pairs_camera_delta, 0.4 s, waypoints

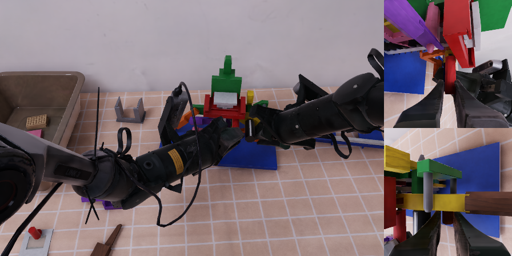R 132 15 627, -48 23 85, 83 43 35, 13. L 78 15 590, 78 -29 55, 28 -63 -73, 12. Camera 543, -3 -68 -73

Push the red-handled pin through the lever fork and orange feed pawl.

R: position x=+1 y=+1 z=+1 grip=+15 | L: position x=-1 y=-1 z=+1 rotation rx=+0.0 ry=-0.1 rz=+0.0 grip=-12
